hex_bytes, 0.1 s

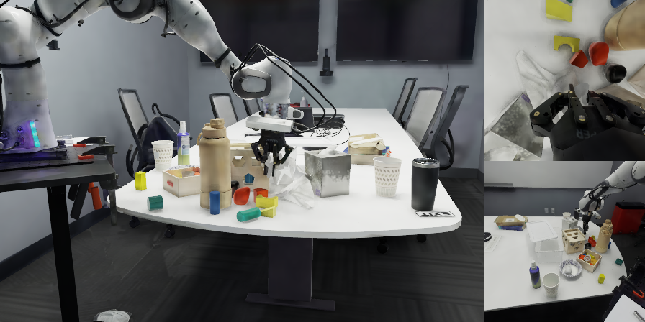R 85 318 1349, -7 100 2, -94 -8 34, 22. Camera 403, 0 20 98, 100 1 0

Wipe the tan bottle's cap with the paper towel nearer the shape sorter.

8037FE82E800800800FFF
